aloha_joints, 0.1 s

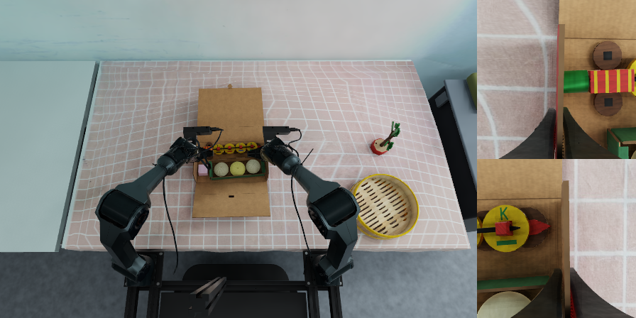R joints 28 110 -72 -13 40 38, 386 -121 44, 31 0 -95, 1 -100 1, 2. L joints -27 108 -70 13 40 -37, 383 141 45, 31 1 -95, 1 -100 0, 3. Camera 6 -21 1016, 35 0 -94, 0 -100 0
[-0.474, 1.889, -1.226, 0.221, 0.690, -0.641, 0.03, 0.487, 1.927, -1.262, -0.224, 0.693, 0.657, 0.02]

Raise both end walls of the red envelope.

[-0.474, 1.889, -1.226, 0.221, 0.690, -0.638, 0.00, 0.493, 1.919, -1.250, -0.220, 0.682, 0.657, 0.00]
